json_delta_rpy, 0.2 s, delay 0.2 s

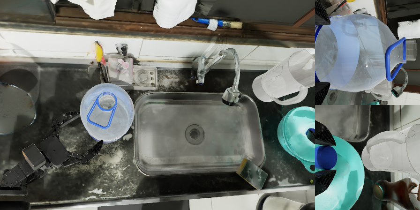R 372 -527 175, 61 13 -78, 10 -99 -9, 46. L 415 260 155, 60 -78 -21, -79 -61 -1, 101. Camera 297 203 865, 25 -20 -95, -5 -98 19

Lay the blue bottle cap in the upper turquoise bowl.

{"right": {"position": {"x": -2.7, "y": -4.0, "z": -3.2}, "rotation": {"roll": -0.4, "pitch": 0.1, "yaw": -0.4}, "grip": 0.00}, "left": {"grip": 0.94}}
